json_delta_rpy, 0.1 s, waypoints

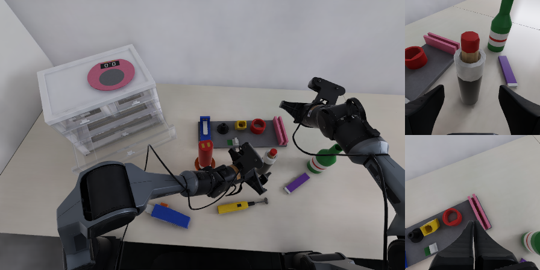R 401 -284 226, 65 -10 -75, -33 -93 -15, 0. L 273 -176 108, 48 -72 -50, -83 -56 0, 71. Camera 3 -2 709, 53 3 -85, 7 -100 1

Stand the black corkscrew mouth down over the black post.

{"right": {"position": {"x": 0.1, "y": -0.3, "z": -0.5}, "rotation": {"roll": -0.1, "pitch": -0.1, "yaw": 0.0}}, "left": {"position": {"x": 2.5, "y": -0.3, "z": -1.0}, "rotation": {"roll": 0.1, "pitch": 0.1, "yaw": 0.1}, "grip": 0.72}}
